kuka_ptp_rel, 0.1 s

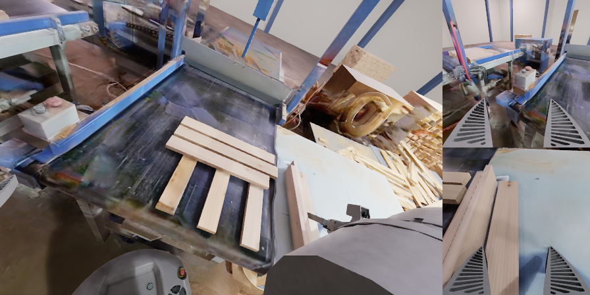R joints -112 -12 68 -114 39 -47 26, 108 -713 26, 53 -31 -79, -52 -86 -1, 119. L joints 128 -3 -8 -164 -5 17 -7, 350 253 194, 93 -2 -38, -2 -100 0, 119. Base. Head -29 51. Camera 68 -4 613, 54 -48 -69, -35 -87 33

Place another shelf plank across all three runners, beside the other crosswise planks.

R: PTP_REL {A1 0.00, A2 -0.06, A3 -0.04, A4 0.12, A5 -0.09, A6 0.14, A7 0.06}
R: GRIP(120.0)
